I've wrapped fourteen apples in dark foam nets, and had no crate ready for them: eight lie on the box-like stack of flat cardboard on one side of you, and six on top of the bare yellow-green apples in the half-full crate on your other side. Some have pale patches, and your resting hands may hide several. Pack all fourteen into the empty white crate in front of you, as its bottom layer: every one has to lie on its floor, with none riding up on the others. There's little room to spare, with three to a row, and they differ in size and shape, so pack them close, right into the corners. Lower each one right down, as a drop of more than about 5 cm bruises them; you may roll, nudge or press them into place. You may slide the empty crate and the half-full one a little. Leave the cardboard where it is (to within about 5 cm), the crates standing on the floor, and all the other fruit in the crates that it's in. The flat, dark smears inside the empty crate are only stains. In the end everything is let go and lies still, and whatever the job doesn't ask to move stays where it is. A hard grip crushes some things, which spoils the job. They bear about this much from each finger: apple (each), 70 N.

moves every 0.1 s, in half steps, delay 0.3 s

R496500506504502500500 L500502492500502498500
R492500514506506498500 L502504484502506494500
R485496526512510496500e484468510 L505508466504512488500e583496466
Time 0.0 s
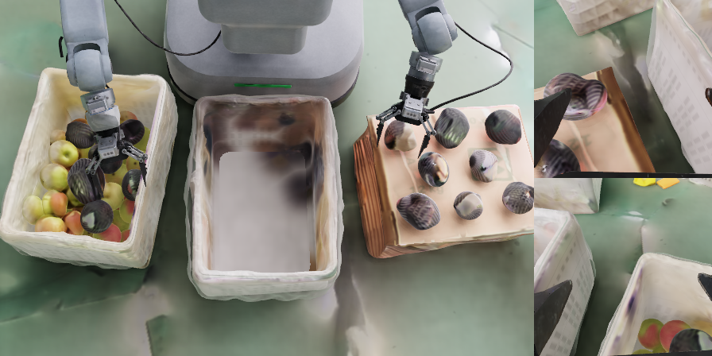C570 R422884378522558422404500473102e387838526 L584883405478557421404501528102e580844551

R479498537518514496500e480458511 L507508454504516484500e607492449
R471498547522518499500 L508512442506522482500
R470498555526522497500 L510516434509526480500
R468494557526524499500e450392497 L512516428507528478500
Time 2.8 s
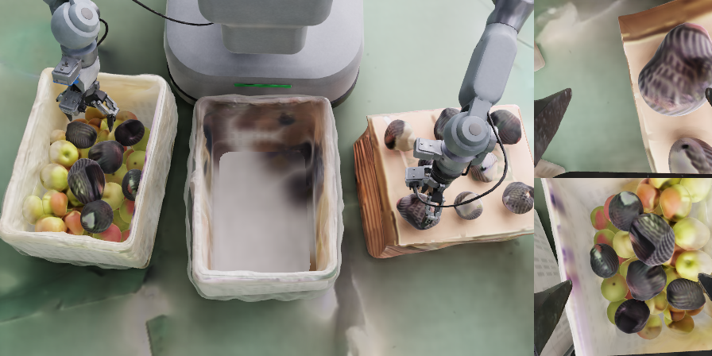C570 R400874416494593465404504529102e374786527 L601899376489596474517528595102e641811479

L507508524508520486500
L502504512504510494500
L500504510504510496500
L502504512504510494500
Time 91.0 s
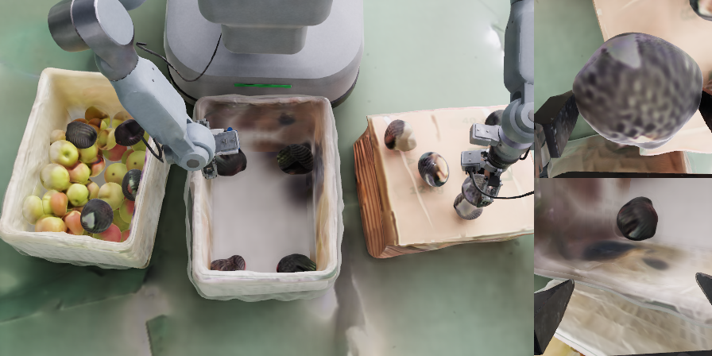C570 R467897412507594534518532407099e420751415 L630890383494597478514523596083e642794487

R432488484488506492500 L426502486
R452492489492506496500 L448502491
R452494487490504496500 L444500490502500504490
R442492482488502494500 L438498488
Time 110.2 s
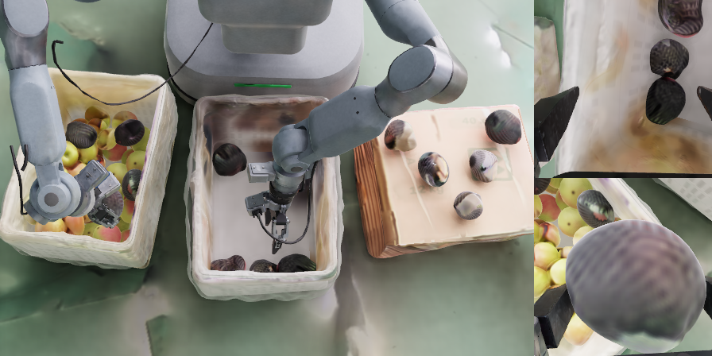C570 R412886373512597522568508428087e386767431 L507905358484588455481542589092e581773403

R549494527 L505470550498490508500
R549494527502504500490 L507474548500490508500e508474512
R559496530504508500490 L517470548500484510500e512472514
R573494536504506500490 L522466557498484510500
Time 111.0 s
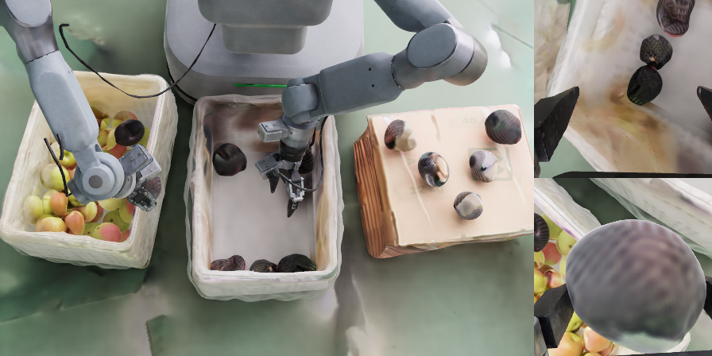C570 R434884384513596525560512421087e387764432 L514891376486583447458544579092e589765408

R549500527 L527498533504490508500
R547500525504504502490 L533506527506488508500
R557502530504508502490 L547510525508484510500
R571504536504506502490 L557514530510480512500
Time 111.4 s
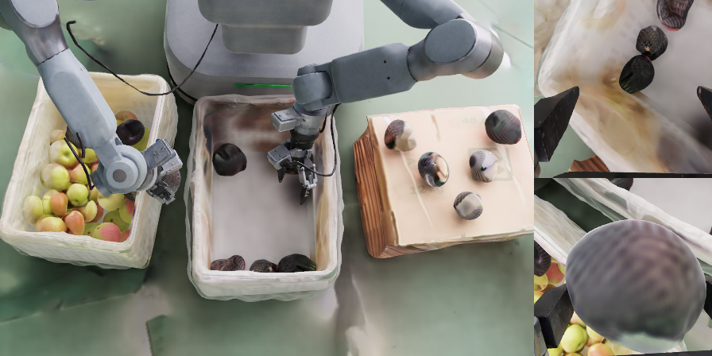C570 R445884389513596526556514419087e390762429 L520890382486583446446539575092e597766412

R547506529 L537510523508488510500e559522538
R547504527504504502490 L537510525508488510500e561524544
R557504528506508502490 L547512527508482510500
R571504536506506502490 L555516532510480512500
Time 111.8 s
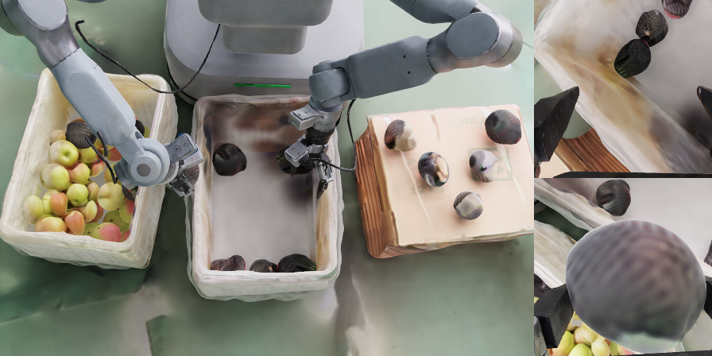C570 R456884394513595527552517416087e394761426 L529891386486584448436532569092e608768419

R547506525e515514480 L535510523508488510500
R547506527504502502490e515518480 L539510521508486508505
R557506530506506504490 L545510523508484510505
R569504536506506504490 L555514528510480512500e567534594
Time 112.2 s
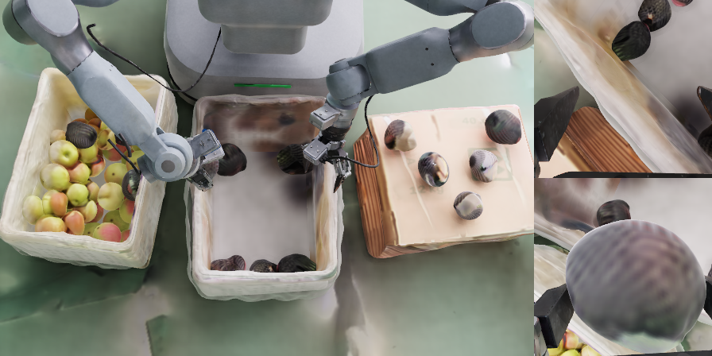C570 R467884398513595530548520414087e399761421 L539894391486586451426523563092e620772430

R545504525 L537510521506486508500e548530571
R541514527504506502490 L539510523506484508500
R551524531504510502490 L551514527510480512500
R555526537506506502490 L559516530510478512500
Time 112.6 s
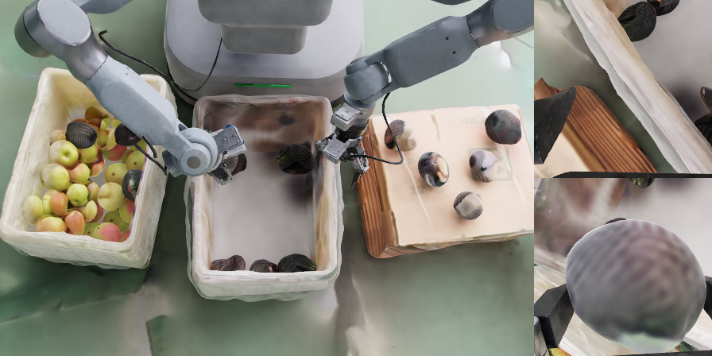C570 R478885403512594532544524413087e404763416 L548896394485588454418515555096e631776444

R543540535506506504490 L561514524508478512500e544572647
R533556531506508504490 L561514526510476512500e531622687
R527558529506508504490 L557514524510476512500
R519562525504508502490e537526475 L556510518508476512500
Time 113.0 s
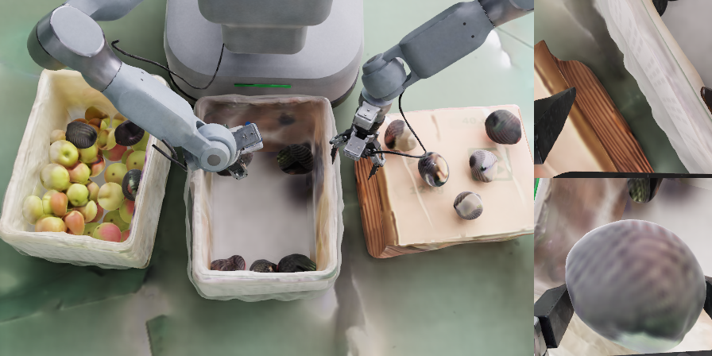C570 R488889409512593533538527412087e410767412 L559899400485589457410506544096e639785465

R515568522504508502490e539526477 L556510518508476510500
R505574526506508504490 L560512518508478508500
R503552520504506504490 L542508515506486506500e493482538
R506552518504506504490 L546508517506484504505
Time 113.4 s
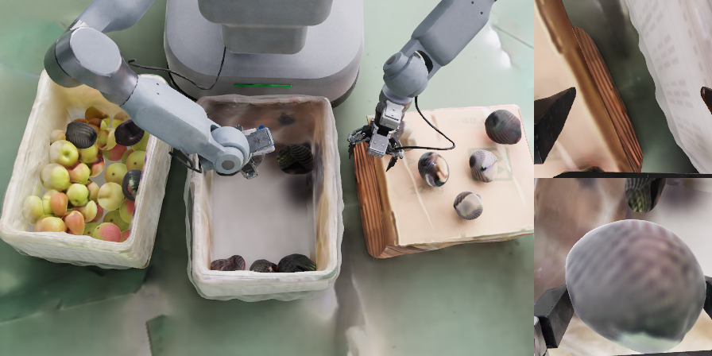C570 R494900413513593535533530410087e416773406 L571902405484591461404495528096e641805497

R509562520504508504490e532534483 L553508523508482506505
R509574526506510504490e535544481 L563510528510478506500e491474542
R504552518504506502490 L547506519506484502500
R504552518502506502490 L547502519506486500500
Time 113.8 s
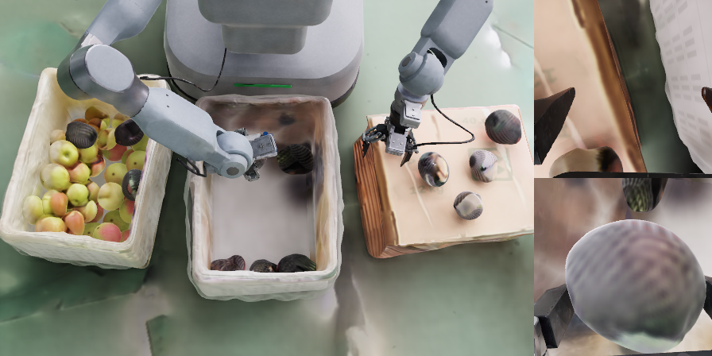C570 R496912417513592537527532409087e421781403 L580904409484592464402490516099e638806507

R509562520504508502490 L555498524508484500500e493466524
R511572530506508504490e530558489 L569498528508480500500
R506552518504506504490e526536493 L547498519506486500500
R506550518504504504490 L549496521506486498500e496466514
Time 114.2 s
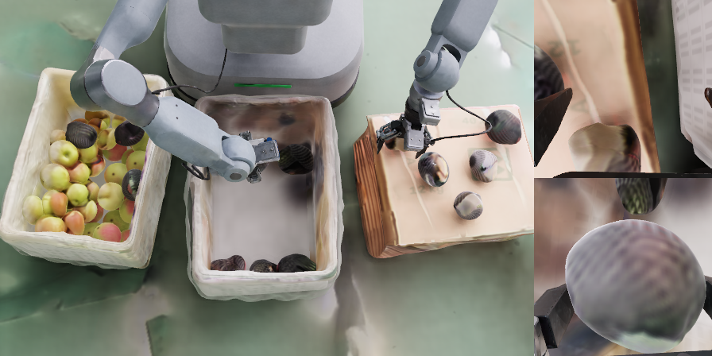C570 R498923420514592538522534409087e426788401 L590904413486593467401487504101e637802514

R508562518504506504490 L559490526506484494500e496456514
R509574528504508504490 L573488532508482494500
R503554520504506502490 L549492521506488496500
R504544516504506502490 L551492519506488496500
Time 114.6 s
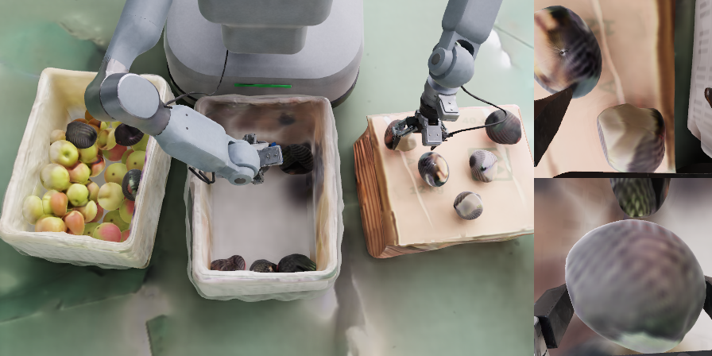C570 R500934424514591540517537409087e430797399 L601904417490595470401487492101e635796518

R506546514502506502490 L559490528506484494500e494454506
R507552520504506504490 L575488532506480492500e490450510
R504538518 L551492523506488494500
R500526510 L551492521506488494500
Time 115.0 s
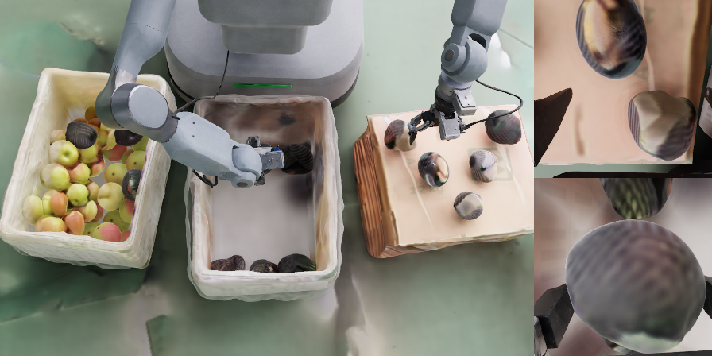C570 R502945427514590541513539409087e433807399 L611902422496596473402491481101e634789521

R500522508500502502490 L559490526506484494500e492456502
R502522510 L573488530504480494500e490442498
R500516510 L551492523504488496500
R498508506 L551494525504486494500
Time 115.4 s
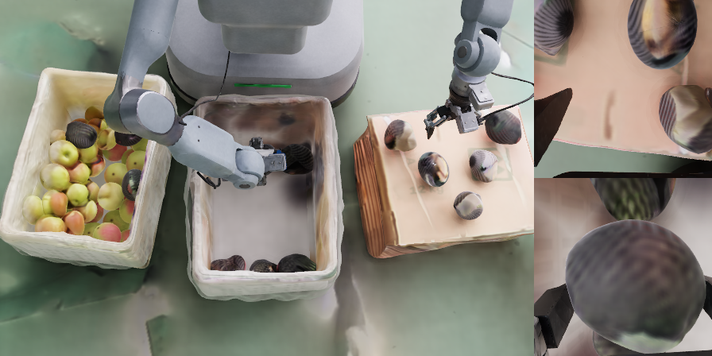C570 R503952429514590542510541409087e436813400 L623900427502597477405495470101e633783522

R496504504 L557492526504482494500e492458490
R498502506 L573492532504480494500e492444484
R498502506 L551494523504488496500
R498502506 L553500523504486496500
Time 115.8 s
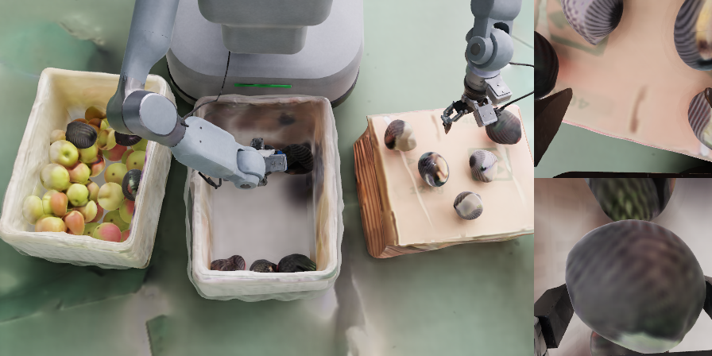C570 R504954429514590542509541409087e436815400 L634898432508598480409499459101e631776522

R498500504 L559506526502482496500e499468480
L569508530502478496500e499460472
L549504525502486496500
L541506519502488498500
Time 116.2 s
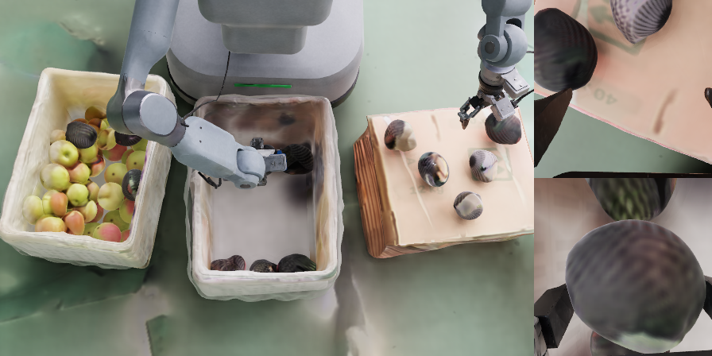C570 R504954430514590542509541409087e437815400 L645898436512598483414502449101e630769520

L536508517500488500500
L536510517500488500500e503478474
L528508513500490500500e503474470
L524506513502494498500
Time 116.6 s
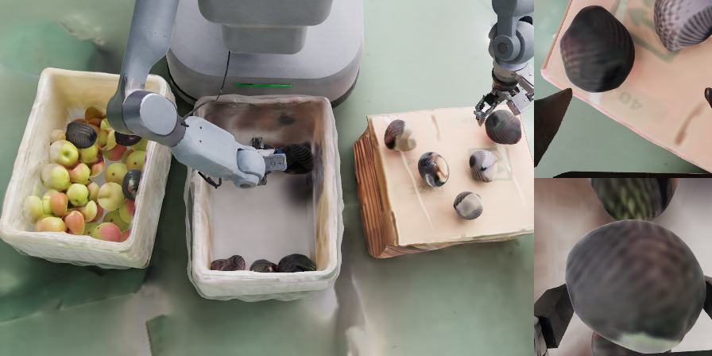C570 R503954430514590542509541409087e437815400 L655899441516598486420504440101e630764516

L516504506
L512504504500496500500
L510504506
L512504506500496500500e501484480
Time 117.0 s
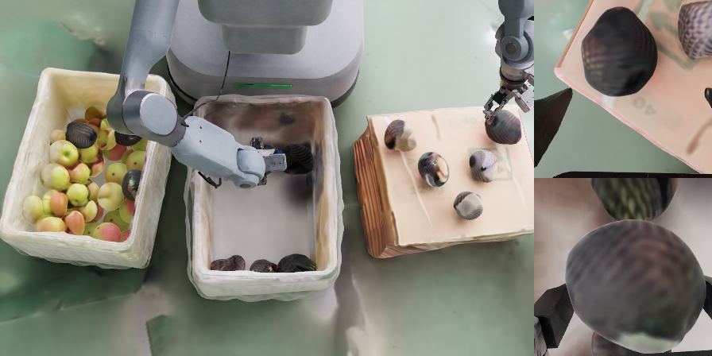C570 R504954430514590542509541409087e437815400 L660901443517598487424504435101e630761513

L512504506e501482478
L512504506500496500500
L508502504
hold
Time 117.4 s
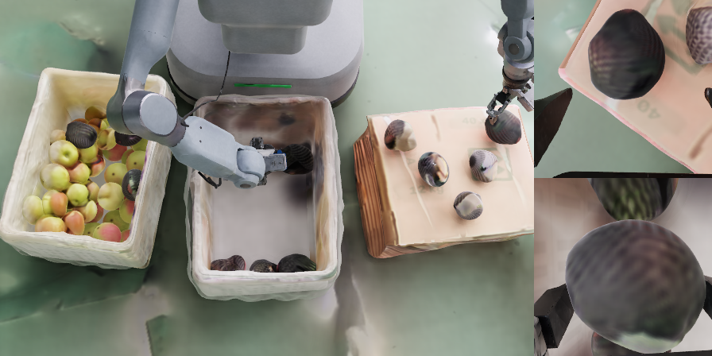C570 R503954430514590542509541409087e437815400 L662902444517598487426504433101e631761511

hold
hold
hold
R500504500502502500490 L502504500
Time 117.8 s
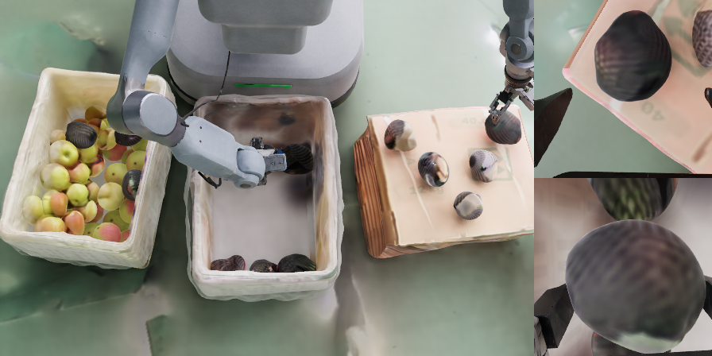C570 R503954430514590542509541409087e437815400 L663902444517598487427504432101e631760510

R500506500 L502508498
R500508498 L502510498
R502508500 L502512498
R502510502 L504512500e507498480
R504508502 L502508500e505494480
R502508500 L502508500
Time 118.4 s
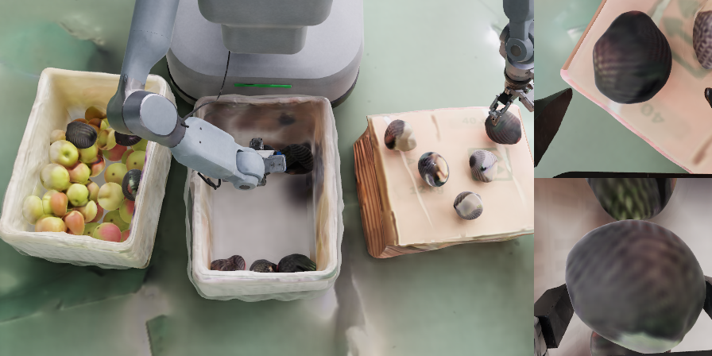C570 R503955430514590542508541409087e437816400 L664903444517598487427504432101e631760509

R502508500 L502510496
R502510500 L502512496
R504508502 L502508498
R502508500e494512504 L502508498
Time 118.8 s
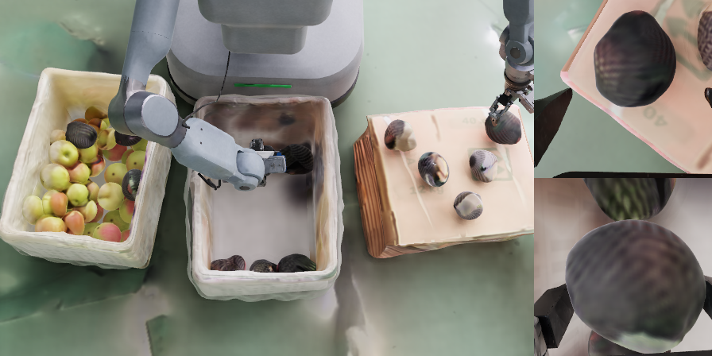C570 R503956430514590542508542409087e437817401 L664905444517598487427504432101e632760507

R502508500e492514506 L502510498
R504508500 L504512500
R504506498 L502510500e504500484
R502506498 L502508500e504500484
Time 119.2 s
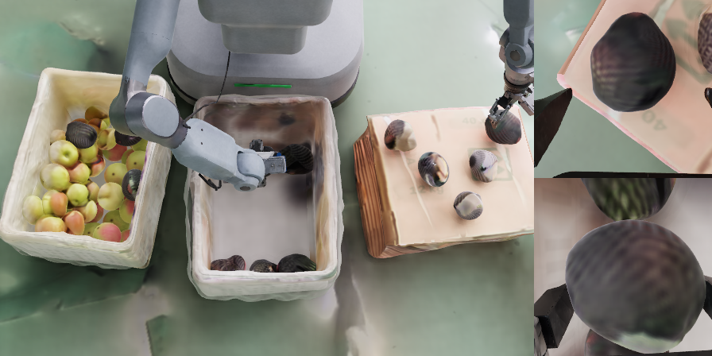C570 R503958430513590542509541409087e437819401 L665907443517598487427504432101e633762505

R502508500 L502510498
R504508500 L502512496
R504508500 L502508496
R504508500 L502508498
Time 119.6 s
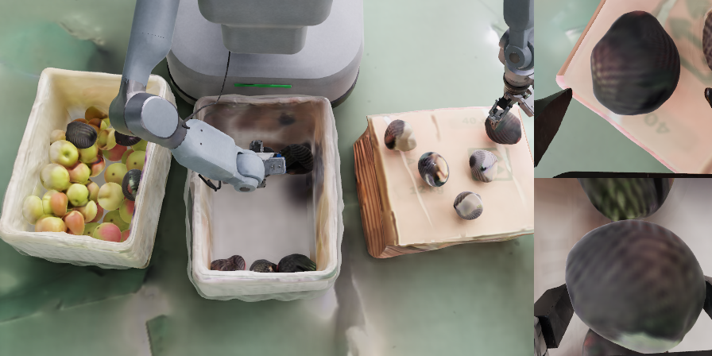C570 R503959430514590542508542409087e437820402 L665909444517598487427504432101e634762503

R502510502 L502510500
R502510502 L502512500
R502510500 L502512500
R502512500 L502512498
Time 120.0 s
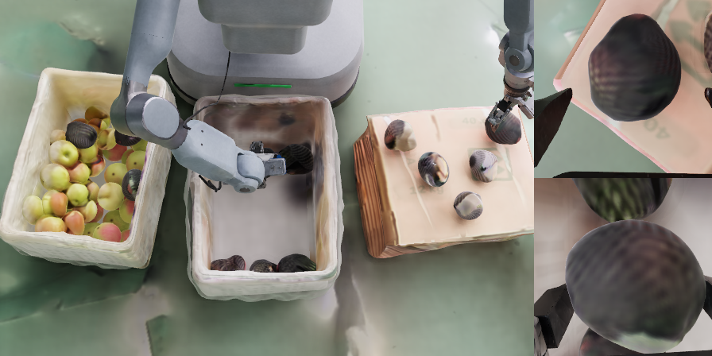C570 R503960430514590542508542409087e437821402 L666911443517598487427504432101e635764502

R502512500e494516506 L502512498
R502512502e494518508 L502512498
R504510500 L502512500
R502510498 L502512500
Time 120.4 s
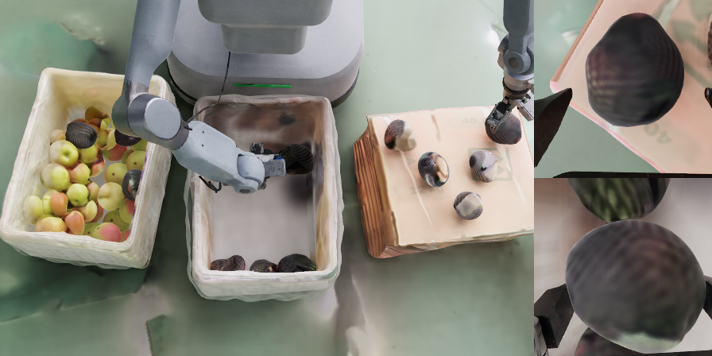C570 R503962430514590542509541409087e438823402 L666913443517598487427504432101e635765501

R502508498 L502512500
R504508500 L502512498
R504508502 L502510500
R502508504 L502510500
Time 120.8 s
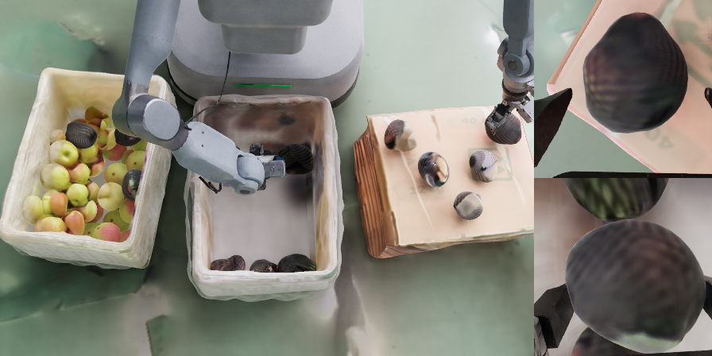C570 R503964430514590542508542409087e437825403 L666916442517598487427504432101e636767500

R502508506 L504512500
R502506506 L502512498
R504504508 L502510498
R504502510e490510506 L502510498
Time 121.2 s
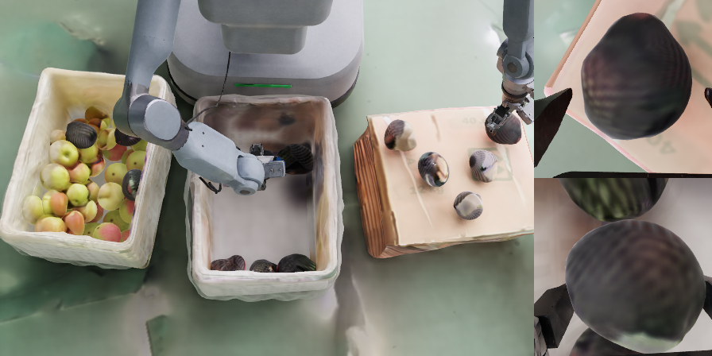C570 R503965431514589542508542409087e437826404 L667918442517598487427504432101e637768499

R502502512e488512506 L502510500
R504500514 L502512500
R502500512 L502512500
R504498512 L502510500
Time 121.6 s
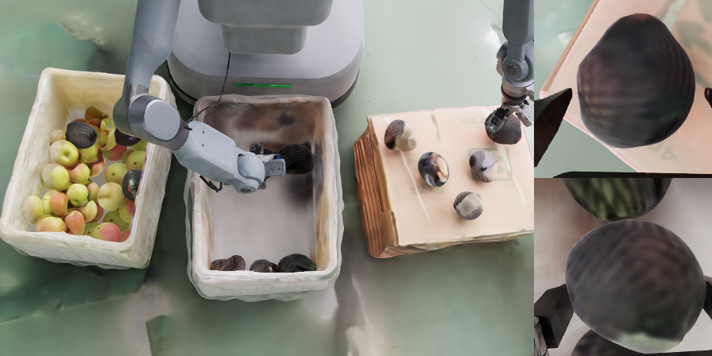C570 R503966432514590542509541409087e437827404 L667920442517598487427504432101e638770498

R502498512 L502510500
R504500512 L502512498
R502500512 L502512498
R502500510 L502510500
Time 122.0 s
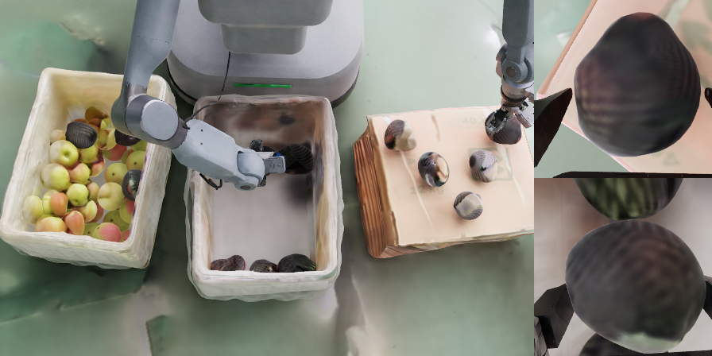C570 R503966434513590542509541409087e436828405 L667922442517598487427504432101e638771497

R502502508 L502510500
R504502508 L502510500
R504504506 L502510498
R502504504 L502508500
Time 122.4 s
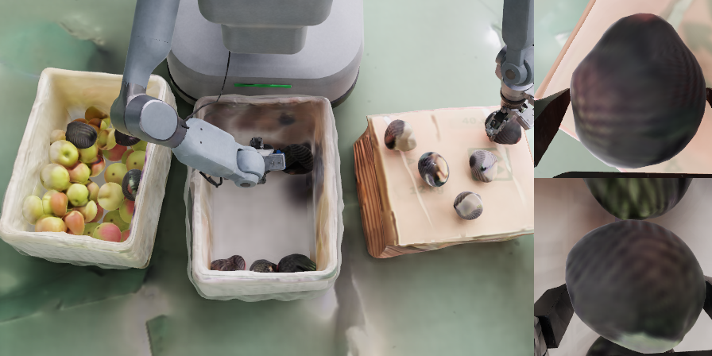C570 R503966436514590542509541409087e435828405 L668924441517598487427504432101e639773496

R502508502 L500506500
R502510500
R502512500
R504512500
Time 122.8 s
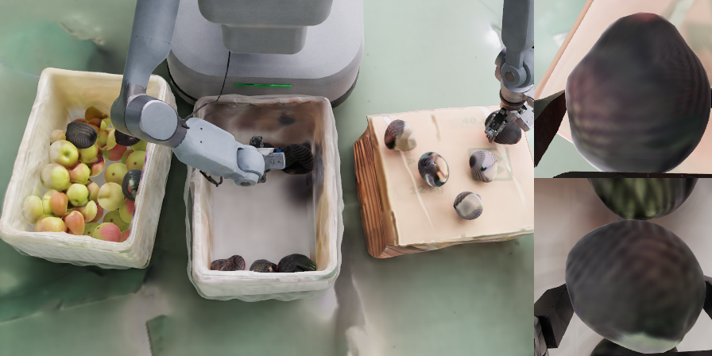C570 R503967437514590542509542409087e435829405 L668926441517598487427504432101e639774495

R502512502
R502512502
R502512502
R504510500
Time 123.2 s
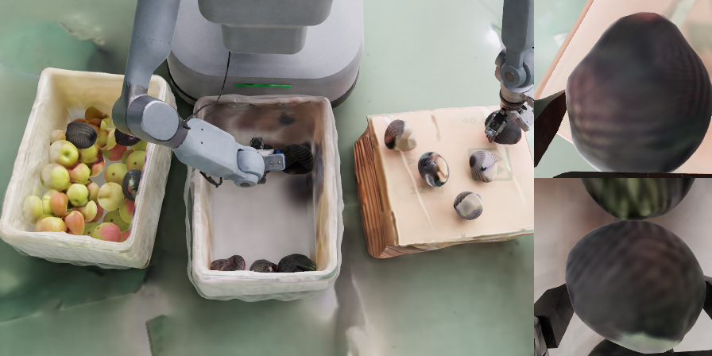C570 R503969436514590542508542409087e436830406 L668926441517598487427504432101e639774495

R502512500
R502512500
R502512502
R502514502
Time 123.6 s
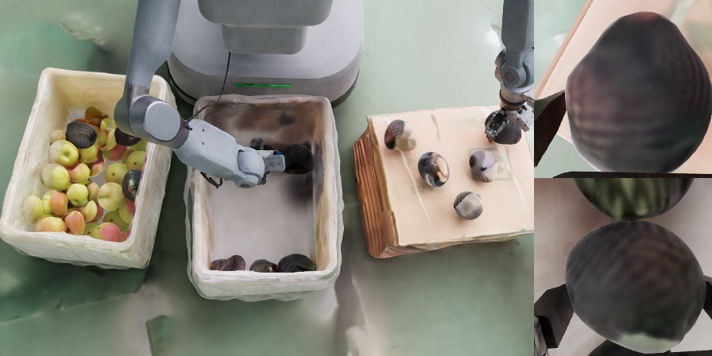C570 R503971436514590542508542409087e437832406 L668926441517598487427504432101e639774495

R500500500
R500500500
hold
hold
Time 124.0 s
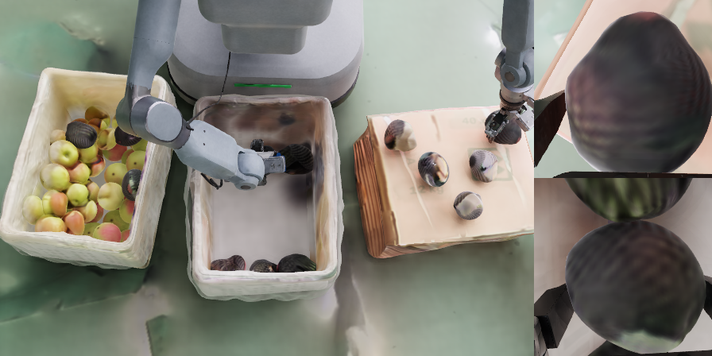C570 R504971436514589543508542410087e437832406 L668926441517598487427504432101e639774495

hold
R500502500500500500514 L500500500500500500460
R500502500500500500510 L500500500500500500460
R500502500500500500507 L500500500500500500460
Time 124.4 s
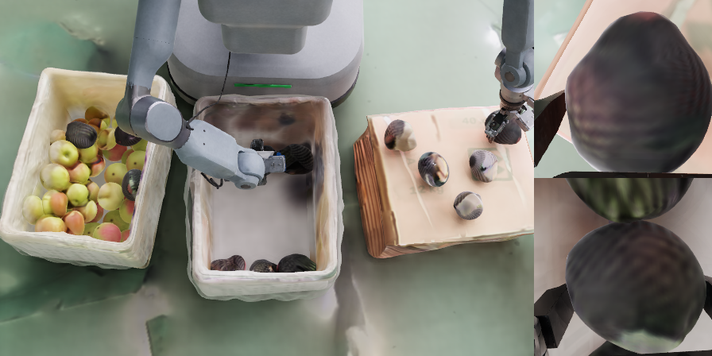C570 R504971436514589543509542410087e437832406 L668926441517598487427504432101e639774495

L500500500500500500460
L500500500500500500460
L500500500500500500460
hold
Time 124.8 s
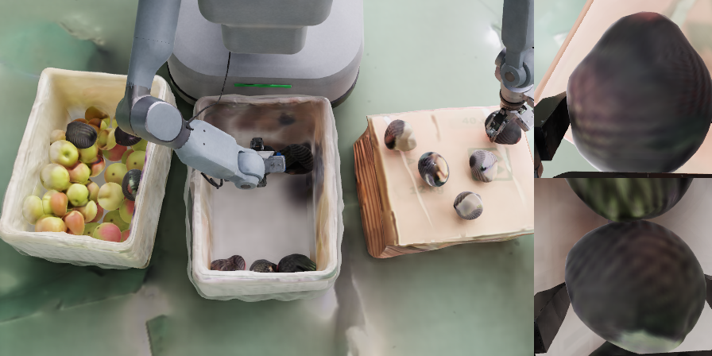C570 R504972436514589543508542410096e437832406 L668926441517598487427504432090e639774495

R498476496 L498482500
R496452490 L496466502
R495414480 L496430500
R497390478502502498500 L494408498496500498490
R502376486502502492500 L496396494490502494490
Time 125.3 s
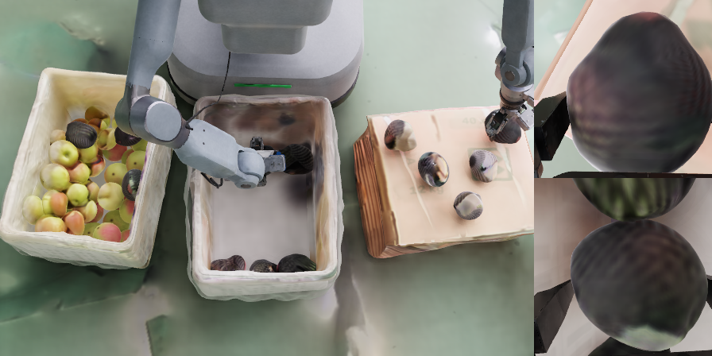C570 R503969436514589543509542410096e436830406 L668924442517598487427504432090e639772496

R502374496502502490500 L492398496486504494490
R500374504502502490500 L492398494482506492490e447416539
R504374502502500490500 L496398496480504489490e441418536
R504392502502500492500e470414501 L494430500486504494490
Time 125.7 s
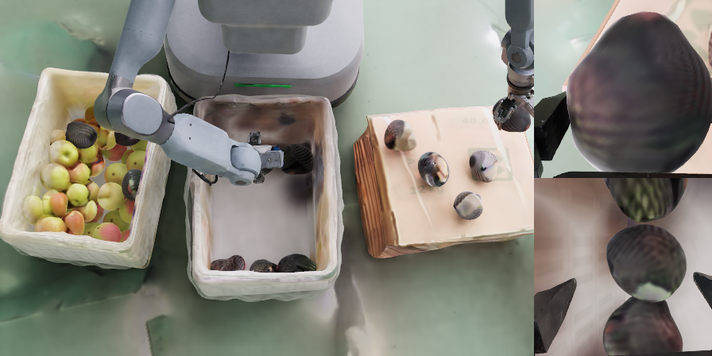C570 R502949432516589543508542410096e428816403 L668907443520597484427504432090e633761504

R504418502500500494500e488422500 L492464500492502496490
R496442502500500496500 L492480498
R496454502 L496482498496502498490
R498462500500502496500e506448500 L500482496
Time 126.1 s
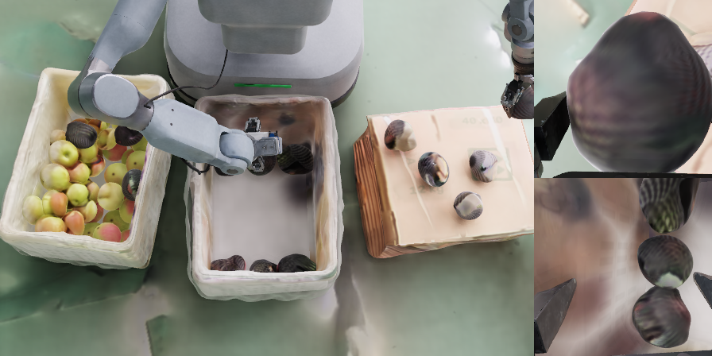C570 R503926433522587544510543410096e419800403 L668890442525593473425501434090e623748511

R502468500e516444496 L500490498
R494476498 L500496498
R498480500 L498496496
R500482502502500498500 L498496496
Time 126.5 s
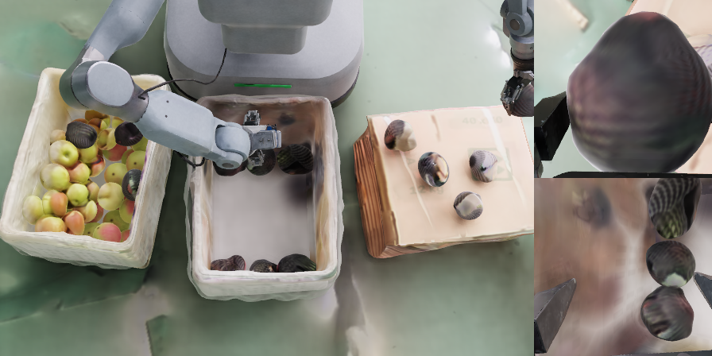C570 R503918433525586544510543410096e418791403 L668887443526592471424500435090e622746513

R500484502e516466498 L500496496
R500486498e520462497 L500496496
R496488498
R498488500
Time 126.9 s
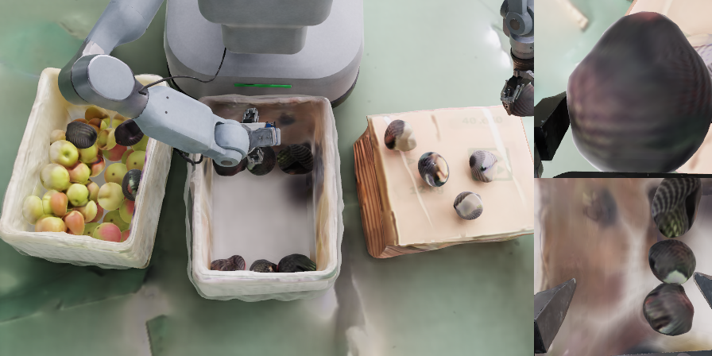C570 R502914433525586545511544411096e420785403 L667887442526592471424500435090e621746513

R500490502
R500494502
R500496500e506488500
R500496500e506488500
